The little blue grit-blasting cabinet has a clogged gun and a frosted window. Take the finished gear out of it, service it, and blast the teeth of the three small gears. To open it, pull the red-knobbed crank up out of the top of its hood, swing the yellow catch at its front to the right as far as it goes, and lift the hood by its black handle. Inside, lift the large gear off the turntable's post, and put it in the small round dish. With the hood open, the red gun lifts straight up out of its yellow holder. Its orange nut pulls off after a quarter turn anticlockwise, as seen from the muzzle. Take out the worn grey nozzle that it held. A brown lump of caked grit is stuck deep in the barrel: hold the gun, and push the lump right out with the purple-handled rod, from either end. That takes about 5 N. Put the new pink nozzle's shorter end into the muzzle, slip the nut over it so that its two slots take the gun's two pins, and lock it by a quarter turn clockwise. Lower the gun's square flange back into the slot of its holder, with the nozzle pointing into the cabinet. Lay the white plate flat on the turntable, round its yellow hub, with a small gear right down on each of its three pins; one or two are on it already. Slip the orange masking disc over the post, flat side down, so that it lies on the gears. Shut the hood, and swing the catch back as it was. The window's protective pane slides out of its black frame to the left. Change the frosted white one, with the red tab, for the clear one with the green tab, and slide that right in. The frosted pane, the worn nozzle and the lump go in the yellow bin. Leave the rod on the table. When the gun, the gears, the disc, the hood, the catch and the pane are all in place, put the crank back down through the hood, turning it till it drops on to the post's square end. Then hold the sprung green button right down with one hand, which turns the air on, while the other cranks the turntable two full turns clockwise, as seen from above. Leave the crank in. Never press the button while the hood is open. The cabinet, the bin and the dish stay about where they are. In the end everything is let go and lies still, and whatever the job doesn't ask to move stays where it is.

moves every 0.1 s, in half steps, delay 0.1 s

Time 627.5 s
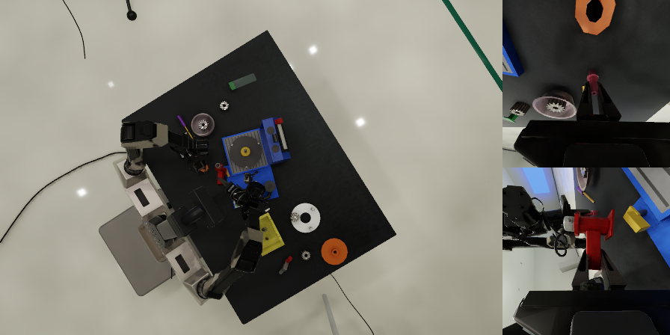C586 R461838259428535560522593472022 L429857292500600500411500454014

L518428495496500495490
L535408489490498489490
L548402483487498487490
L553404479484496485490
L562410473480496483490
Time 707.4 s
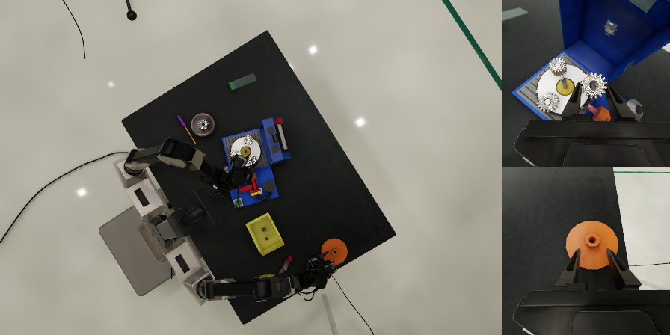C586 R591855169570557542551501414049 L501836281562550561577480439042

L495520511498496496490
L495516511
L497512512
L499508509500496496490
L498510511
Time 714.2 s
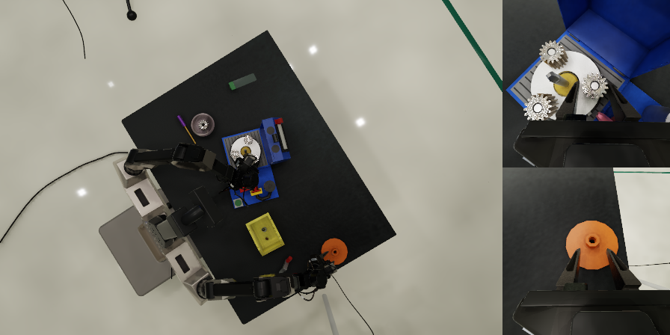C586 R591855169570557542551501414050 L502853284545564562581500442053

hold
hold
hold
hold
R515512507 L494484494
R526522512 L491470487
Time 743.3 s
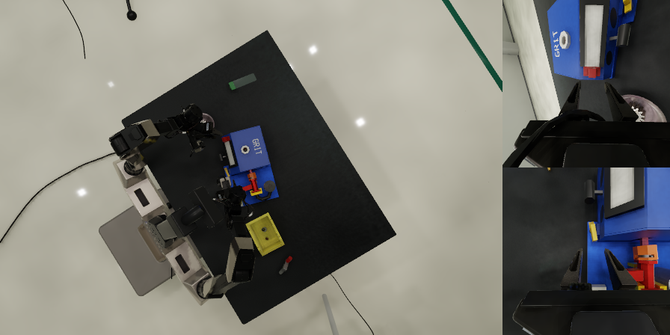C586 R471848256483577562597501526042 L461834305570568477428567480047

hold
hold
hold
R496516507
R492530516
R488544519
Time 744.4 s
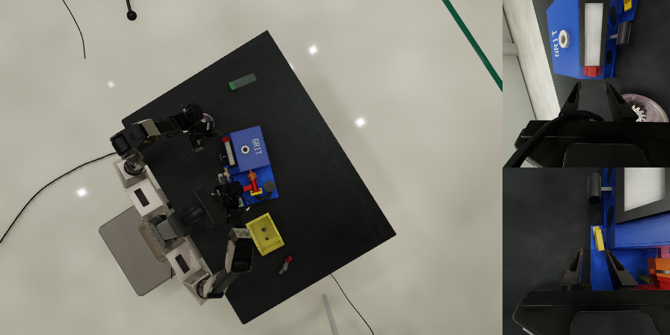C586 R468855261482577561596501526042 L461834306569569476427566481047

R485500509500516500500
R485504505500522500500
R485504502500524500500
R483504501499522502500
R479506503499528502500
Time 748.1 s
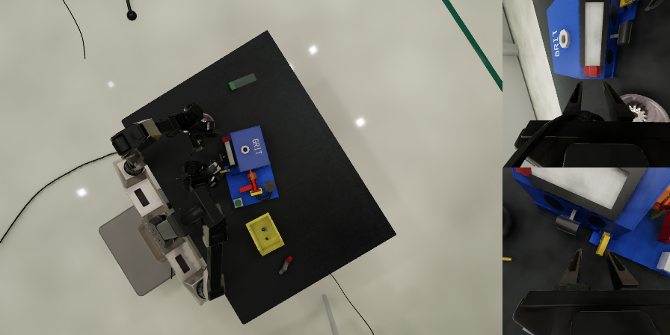C586 R460855270551576540563498423044 L462835306569568476428567481037

R491502492501478506500 L545550481
R493502493502484504500 L533546481
R492484486501480503500 L514530485
R492468479499472502500 L502510494
R497456472503470499500
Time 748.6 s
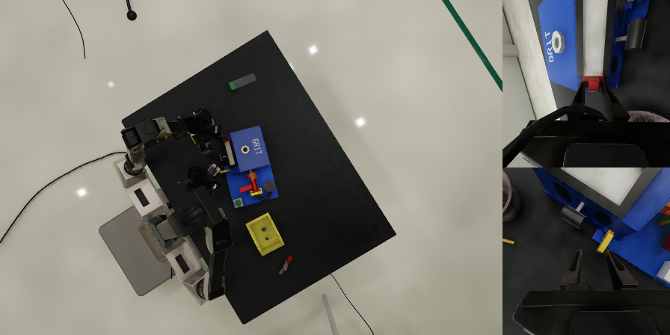C586 R458855268541577549576501435044 L469842304569568475427566482031

R509448470508476495500
R519462467514484490500
R520474468519490486500
R531484451523496482500
R537488441524500480500
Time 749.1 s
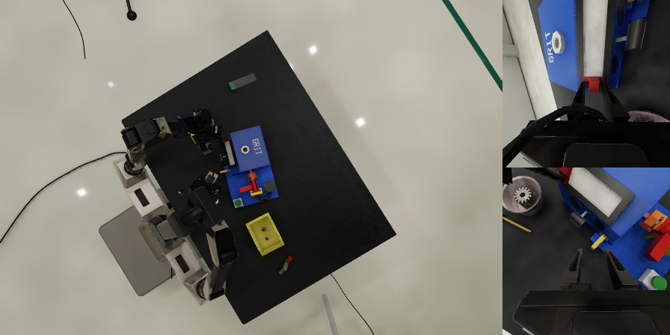C586 R459845264537567565586503449043 L469842304569568475427566482031

R529496450515502488500
R527498458496502500500
R527496460485500505500
R533490462484502507500
R534488469488504504500
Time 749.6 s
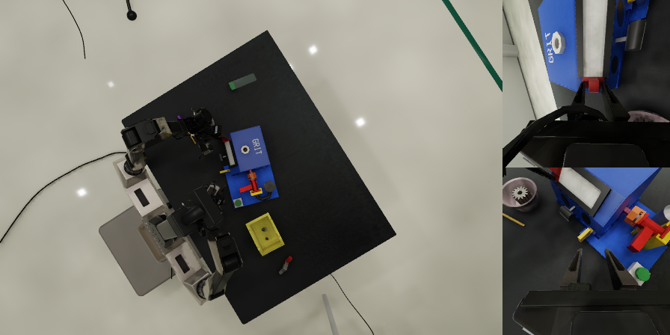C586 R463845254537563568587502451043 L469842303569568475427566482031

R527490477489502502500
R520494480488502504500
R520496480485502505500
R522496481485502505500
R522496481485502505500
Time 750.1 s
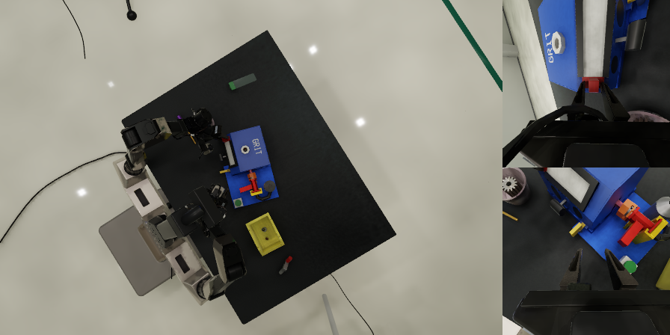C586 R466843250534570562587502450043 L469842303569568475427566482031

R521496482485502505500
R519496486489502502500
R515498491493502500500
R513502491
R510502492
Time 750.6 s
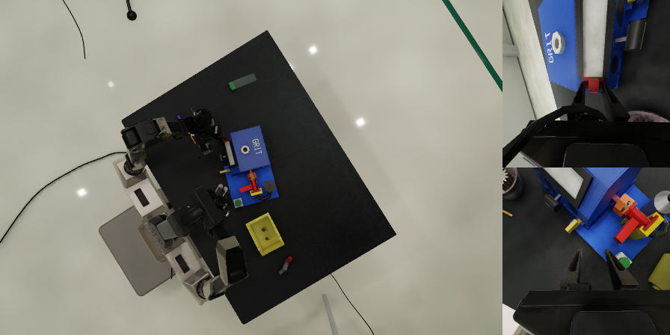C586 R468842248531577556586502450043 L469842303569568475427566482031

R510504492
R510502492
R509502494
R505500496
R502502497
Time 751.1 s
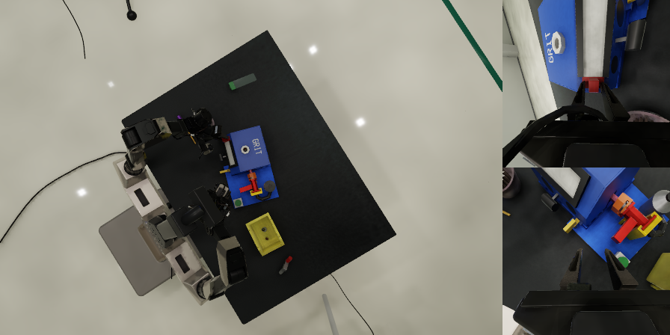C586 R469842247531577556586501449043 L469842303569568475427566482031

hold
hold
L500500500500500500469
L500500500500500500469
L500500500500500500482
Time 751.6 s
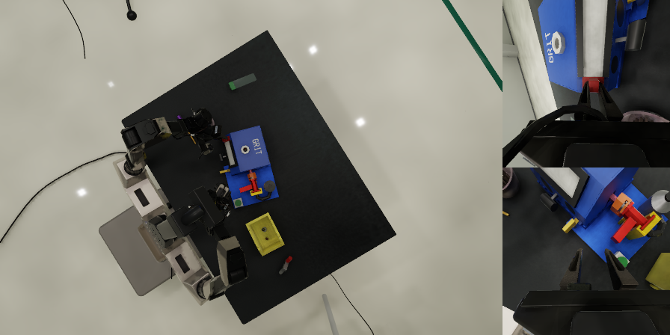C586 R469842247532577555586501449043 L469842303569568475427566482018

L500500500500500500485
L500500500500500500485
L500500500500500500485
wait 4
R500500500500500500485 L496500510
R500500500500500500485 L495500518
R500500500500500500491 L495500527
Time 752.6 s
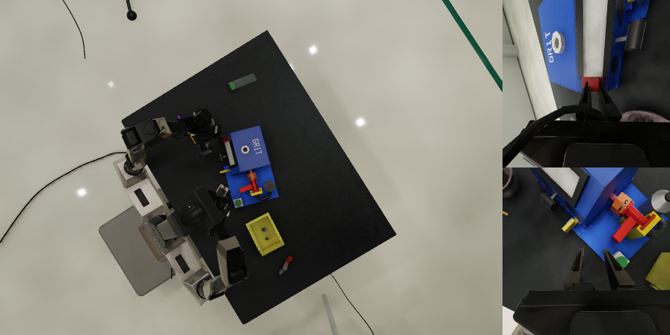C586 R469842247532577555586501449034 L469842304569568475427566481015

L494502529
L490502546
L485500561
L480502573
L482502574
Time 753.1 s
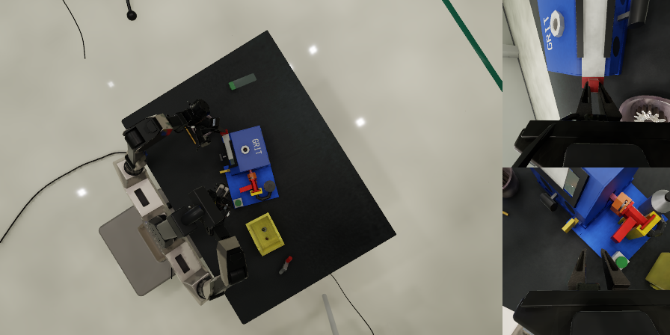C586 R469842247532577555586501449029 L466842312569568474428566482016

L483504576
L483502579
L481504578
L483504576
L486492560
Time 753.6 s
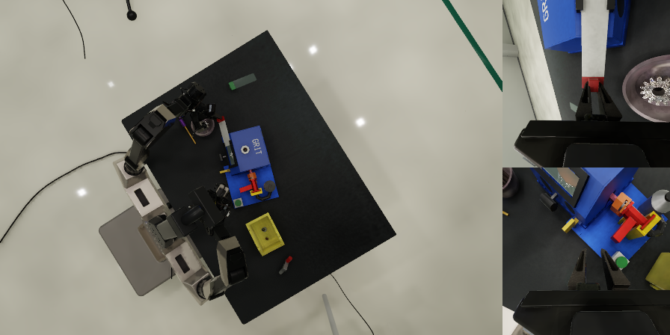C586 R469842247532577555586501449029 L462842328569568475427566482016

L490478546
L497470527492494497490
L502466515486492491490
L502478504480492490490
L502486497480492490490
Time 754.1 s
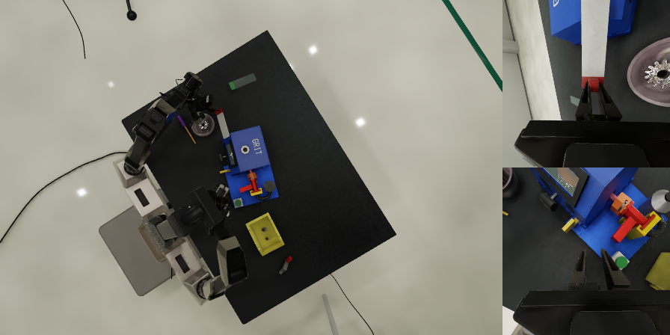C586 R469842247532577555586501449029 L461837334571565472429566475016

L505490489473490490490
L504490479467488489490
L506490475464486489490
L506488471464486494490
R506486525514502509500 L508486469466488498490
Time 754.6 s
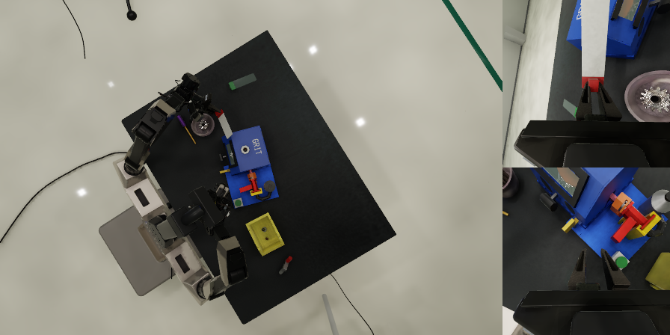C586 R469842247532577555586501449029 L462834331579550465439560448016

R511474550527506517500 L508484465464488501490
R519466564534510521500 L509484463465488506490
R519466564533510523500 L509484463468490510490
R518466566534510524500 L510484466470488517490
R518466566534510524500 L510484466474486522490
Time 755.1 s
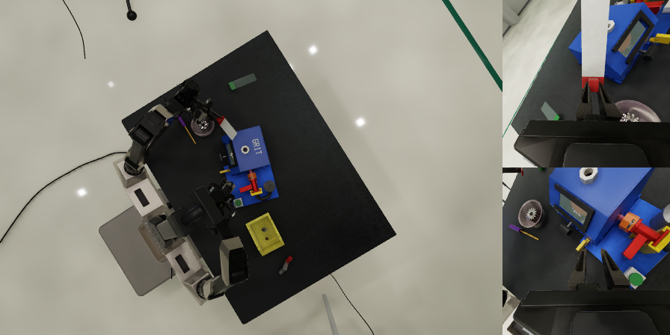C586 R471836259523567570581527448029 L464831323581544461444535425015

R518468566533510523500 L510484466477486526490
R516470565531508522500 L513478468480488525490
R515470566532508520500 L513478468482488529490
R515472566531510522500 L514480471484486530490
R515474566533510523500 L512482481490494515490
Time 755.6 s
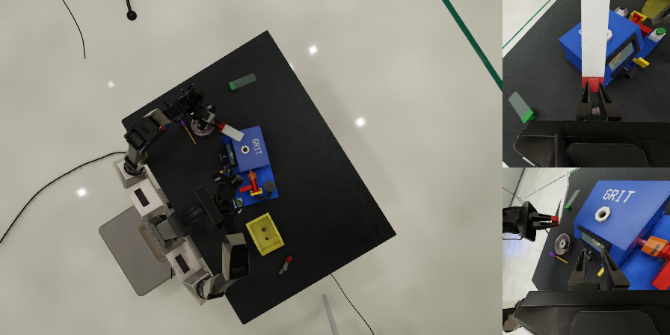C586 R475827274517549586568557454029 L466830315573556462451504413015

R515474566533508523500 L508488491
R509488541519504512500 L503496499
R508488536515504510500
R508482540519504514500
R511480542522506514500
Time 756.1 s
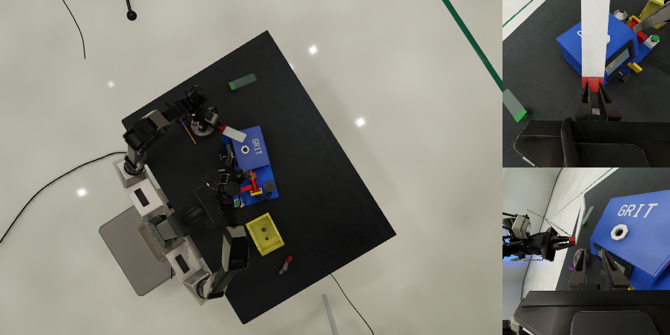C586 R478822286516532593556575465029 L466828313571558461453499412015

R506494525510504506500
R501498522508502505500
R502492523510502506500
R505492522510502506500
R504494519508502505500
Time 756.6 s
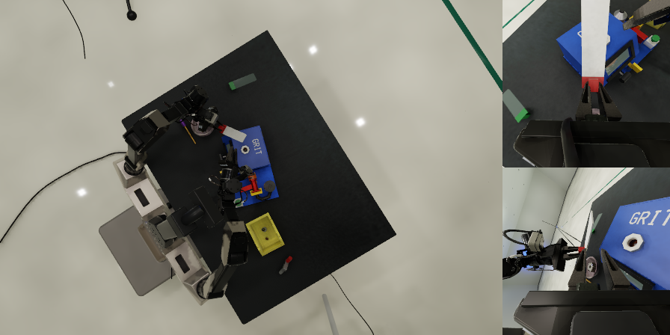C586 R479819292517523596549582472029 L467828313571558461453500412015

R504494517508502505500
R504494517508502505500
R504496517508502505500
R504496517507502504500
R501498510
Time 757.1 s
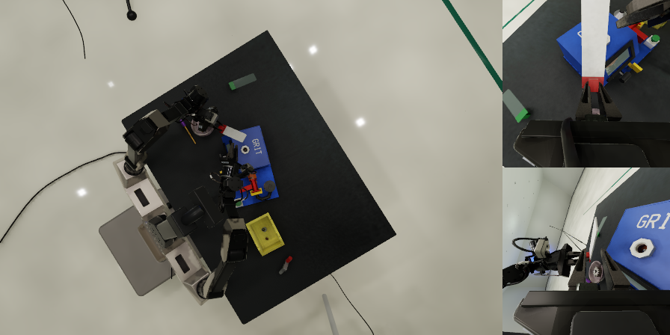C586 R480817295517518597545586476029 L467828313571558461453500412016

R500500504
hold
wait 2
R504506519502500501500
R507512533502500504500
R508518536
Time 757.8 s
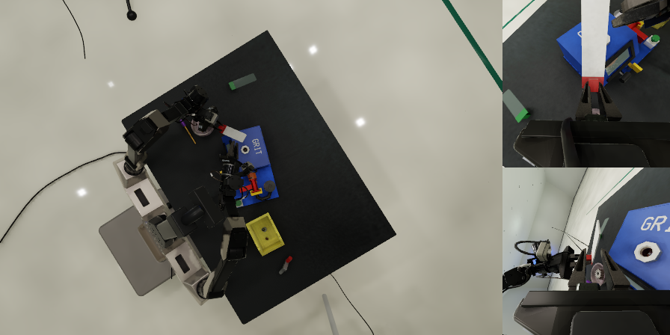C586 R481816297518516597544587478029 L467828313571558461453500412016

R505520529499498502500
R504516524
R505510515
R501506513
R500504514
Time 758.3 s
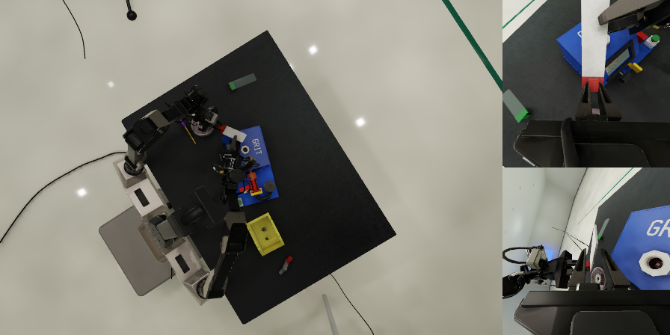C586 R483819304517516597542588478029 L467828313571558461453500412016

R501504517
R501508517
R502508515
R502506508
R501504503
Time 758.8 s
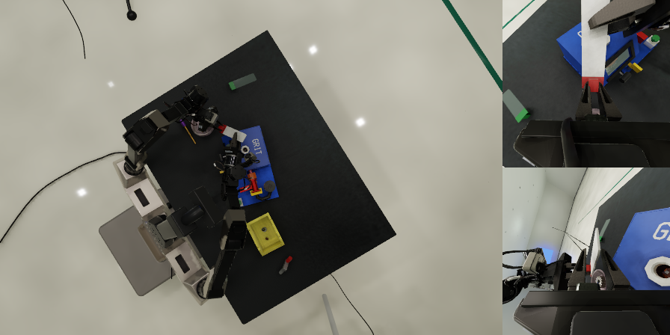C586 R483820307517516597542588478029 L467828313571558461453500412016

hold
hold
R500502500501500503472
R500502500501500503472
R500502500500500500485
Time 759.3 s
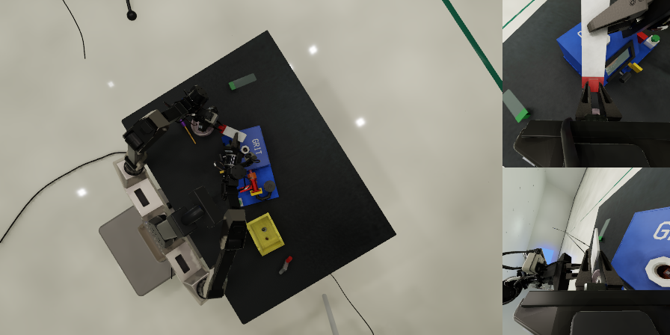C586 R483820307517516597542588478009 L467828313571558461453500412016

hold
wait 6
L500500500500500500514
L500500500500500500514
L500500500500500500512
hold
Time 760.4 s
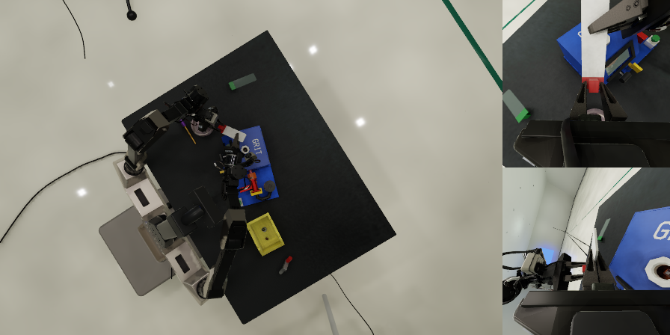C586 R483820307517515597542588479003 L467828314572558461452500412027

hold
hold
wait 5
L479482511500500500531
L457464523500500500531
L464468527503496499519
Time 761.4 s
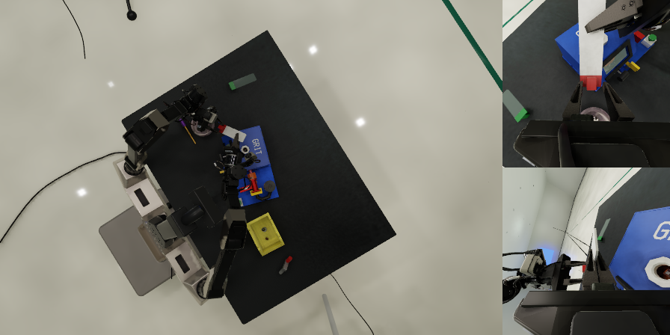C586 R483820307517515597542588479003 L464827314571558460451499413048

L474476533503488502500
L474484538501482503500
R514498474500504504498 L481492542501478506500
R529494447500506512498 L488502542501476506500
R541488431500510514498 L493506538501476506500
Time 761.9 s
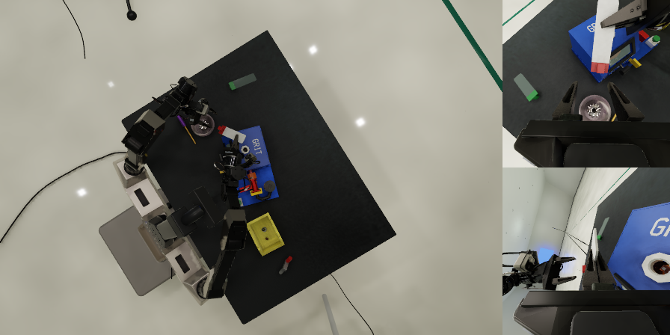C586 R483822305517517597539589477003 L458822322574560469462499408059

R540478452502508508498 L492508523502484504500
R535478451502508508499 L494508525502484504500
R535486441500508512498 L494510532501480506500
R539494430499510513499 L494514539500476507500
R534484453502508508499 L496510526501484506500
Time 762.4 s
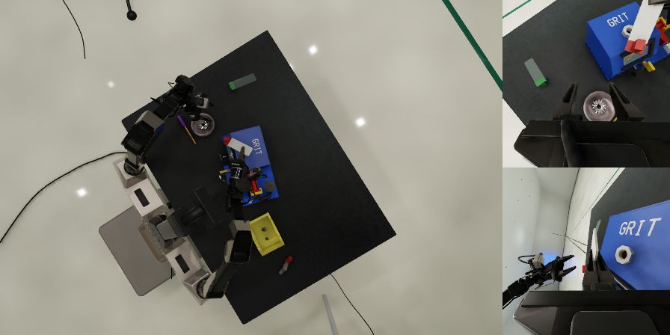C586 R491821291521521596528592474003 L457824330575563482479498402059

R531484451502508508498 L497514527501486506500
R531492439497508512499 L501518536501480506500
R537496426495508516499 L501524543500476507500
R529486450499506509498 L499518528500486504500
R528488449496506510498 L502522530500486504500
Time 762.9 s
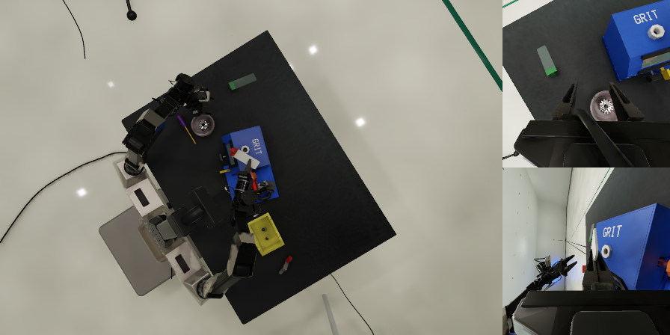C586 R498820278525525594517594471003 L458826338574567495494498400059

R525496438493508515498 L508528540498480506500
R531502425489508517498 L511536547498476506500
R523490448495506508498 L507528530500486504500
R523490448494506510498 L515530533500488504500
R521500437489508517498 L522538544500482504500
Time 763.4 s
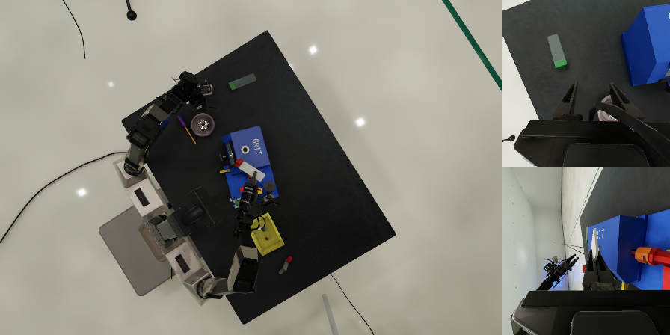C586 R503820266527532591507593465003 L459832346572569505509498400059

R526506422486508519499 L528548553500480504500
R520492449494506510498 L517538532500488504500
R521490447494506510498 L517538532500488504500
R519502436488506516498 L524540541500482504500
R526506422484508518498 L532546551500480504500
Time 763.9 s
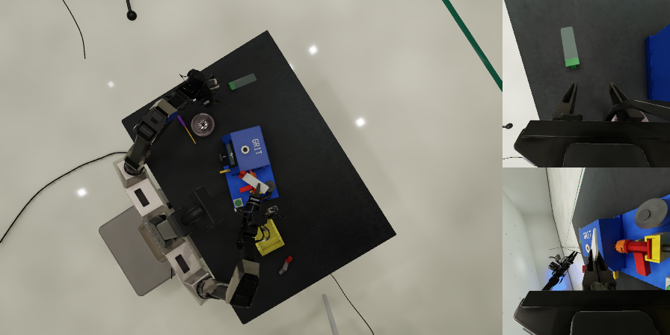C586 R507822252525546585491589455003 L463840357567572517525499403059

R520492449494506510498 L520540532497488505500
R518494450492506509498 L519540533500488504500
R515504439486506515499 L523544545500482504500
R520508427482508517499 L531548552500480504500
R523500427484510518498 L517540532498488506500
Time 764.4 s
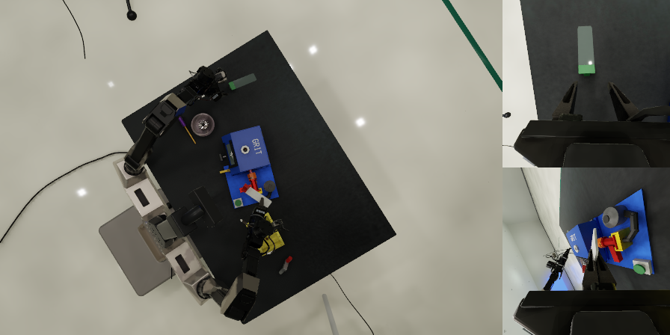C586 R510825236522560577478580444003 L469849368561574527540500408059

R521500426482510517498 L508522510
R517502435484510514498 L503506499
R516504437483510515499 L504498500
R513508430479508518499
R513506442481508514499
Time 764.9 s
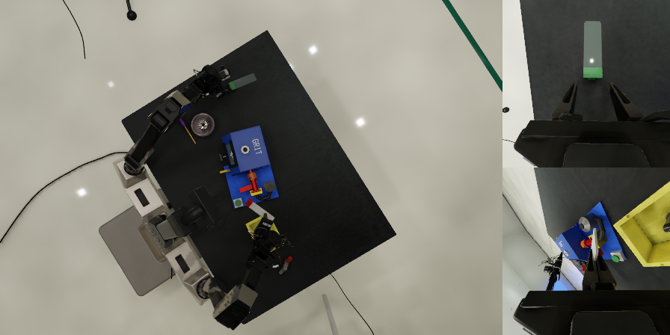C586 R514827219516575565463565434003 L470853370558576528543500410059

R512506444480508513499
R510510435478508517498
R510510447483506513498
R510512447481508512499
R507514443479506515499
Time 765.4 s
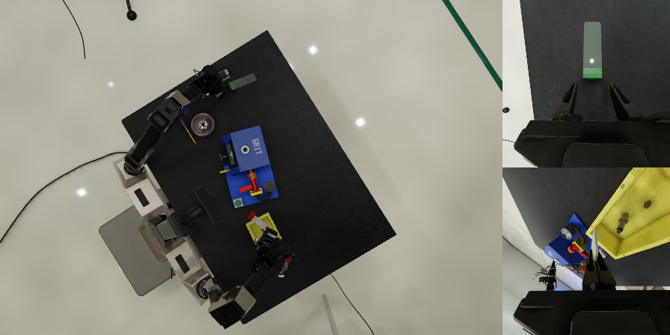C586 R515830205510586550451548427003 L470853370559576528543500410059

R509512449481506514498
R508516460485506512498
R507520467487504509498
R504520472489504507498
R504516479491504506498
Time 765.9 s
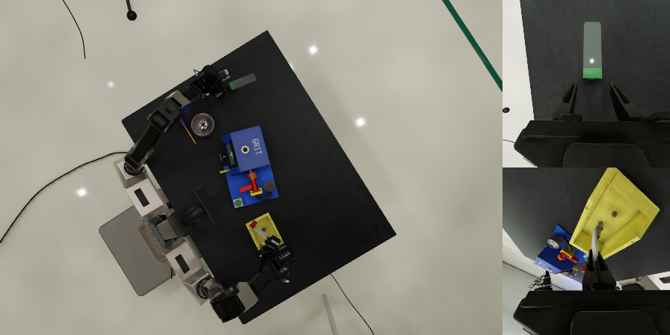C586 R516833194502593537444532424003 L471853370559576528543500410059

R503512483494502506499
R502510485494502506498
R502510485495502504498
R504506490
R502510497
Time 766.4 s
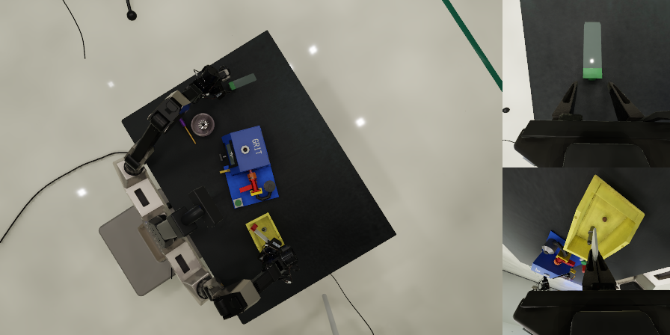C586 R517836191500594533442526423003 L471853370559576528543500410059

R498514499
R498514499
R498508499
hold
hold
